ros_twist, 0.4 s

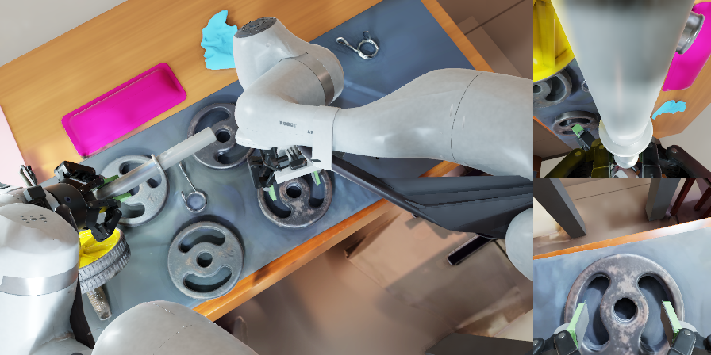R 558 -51 40, -58 10 -81, 20 98 -1, 83. L 693 229 170, 18 -52 -84, 98 1 20, 28. Camera 390 119 1005, 22 -14 -97, -53 -85 0

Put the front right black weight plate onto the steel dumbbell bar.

right_twist: {linear: {x: 0.000, y: -0.001, z: -0.029}, angular: {x: -0.01, y: 0.00, z: 0.01}}
right_gripper: {position: 0.084}
left_twist: {linear: {x: 0.000, y: 0.000, z: 0.000}, angular: {x: 0.00, y: 0.00, z: 0.00}}
left_gripper: {position: 0.000}
